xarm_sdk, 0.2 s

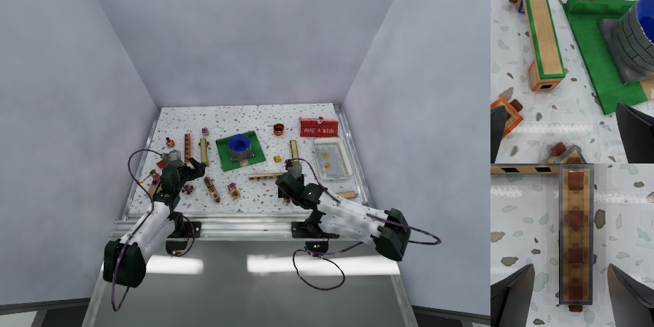R 169 -194 71, 71 6 -70, 7 -100 -2, 57. L 269 235 111, 93 -18 -31, -4 -91 40, 86. Camera -208 -47 932, 51 5 -86, 1 -100 -5
right.set_servo_cartesian([168.6, -193.5, 71.1, -178.6, -45.3, 3.0])
right.set_gripper_position(568)
left.set_servo_cartesian([269.4, 235.3, 110.9, 127.4, -59.4, 45.6])
left.set_gripper_position(850)

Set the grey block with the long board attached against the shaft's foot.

right.set_servo_cartesian([182.4, -190.3, 53.5, -178.8, -46.8, 3.6])
right.set_gripper_position(566)
